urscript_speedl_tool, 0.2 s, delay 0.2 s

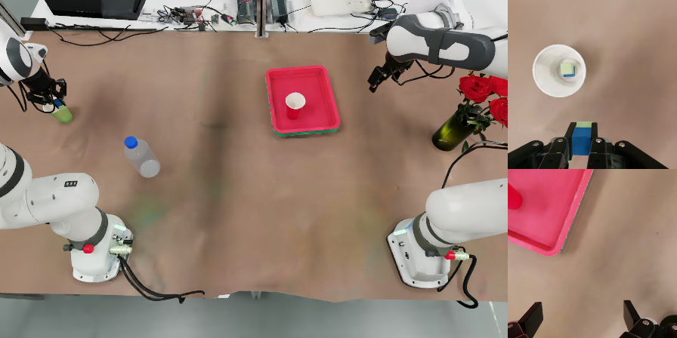R 414 772 674, 0 100 0, 86 0 51, 88. L -718 888 697, -1 100 2, 84 0 54, 19. Camera 1034, -1 90 43, 100 1 0

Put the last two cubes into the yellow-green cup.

speedl(in_tool([0.000, 0.000, 0.000, 0.00, 0.00, 0.00]), a=5) # right
rq_move(0) # right
speedl(in_tool([0.075, -0.039, 0.016, 0.00, 0.00, 0.00]), a=5) # left
rq_move(254) # left
